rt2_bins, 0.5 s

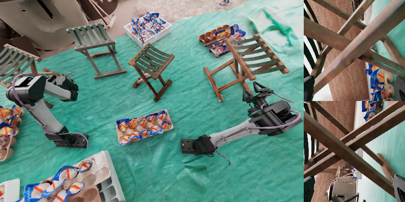R 362 -737 151, 97 22 -2, 0 -9 -100, 90. L 354 606 139, 15 99 -1, -14 2 -99, 90. Camera -20 -138 788, 38 4 -92, 5 -100 -2

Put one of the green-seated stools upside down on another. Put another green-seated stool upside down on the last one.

0 128 127 128 129 127 128 0 128 128 128 128 129 127 0
